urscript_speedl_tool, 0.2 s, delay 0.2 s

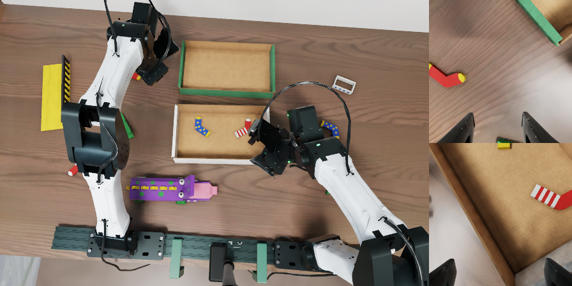R 131 819 243, -50 83 23, 53 8 84, 64. L -173 802 471, -3 98 22, 68 18 -71, 36. Camera 925, 1 95 31, 100 -1 0

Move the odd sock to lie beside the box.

speedl(in_tool([-0.009, 0.130, -0.019, -0.24, -0.04, 0.44]), a=5) # right
rq_move(67) # right
speedl(in_tool([0.005, -0.068, 0.021, 0.01, 0.07, -0.49]), a=5) # left
rq_move(154) # left
